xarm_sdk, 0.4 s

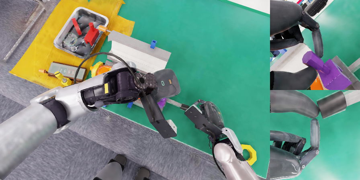R 420 -75 46, 3 68 -73, 100 -4 0, 3, tips 43 119 77, 47 113 138, 32 95 72, 10 104 72, -13 111 70. L 368 53 183, 4 5 -100, -76 65 0, 17, tips 38 -127 87, 44 -124 145, 18 -97 70, -3 -104 71, -18 -108 68. Camera 203 77 759, 25 12 -96, 45 -89 0
right.set_servo_cartesian([420.0, -75.1, 46.0, -179.9, -43.1, 87.4])
right.set_gripper_position(30)
right.move_thumb(43.2, 119.2, 76.6)
right.move_index(47.5, 112.9, 138.3)
right.move_middle(32.3, 95.3, 71.7)
right.move_ring(9.9, 104.0, 72.4)
right.move_little(-13.2, 111.4, 70.1)
left.set_servo_cartesian([368.2, 53.2, 182.5, 180.0, 3.6, -130.8])
left.set_gripper_position(145)
left.move_thumb(38.5, -127.1, 87.4)
left.move_index(43.5, -124.1, 145.3)
left.move_middle(18.2, -96.7, 69.6)
left.move_ring(-2.6, -103.7, 70.7)
left.move_little(-18.5, -107.7, 67.8)

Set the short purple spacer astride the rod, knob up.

right.set_servo_cartesian([418.7, -72.4, 47.8, -180.1, -43.5, 88.1])
right.set_gripper_position(20)
right.move_thumb(43.2, 119.3, 76.7)
right.move_index(47.5, 113.1, 138.5)
left.set_servo_cartesian([403.6, 67.8, 166.8, 179.6, 4.4, -131.2])
left.set_gripper_position(89)
left.move_thumb(38.5, -127.2, 88.0)
left.move_index(43.5, -123.8, 145.2)
left.move_ring(-2.6, -103.7, 70.8)
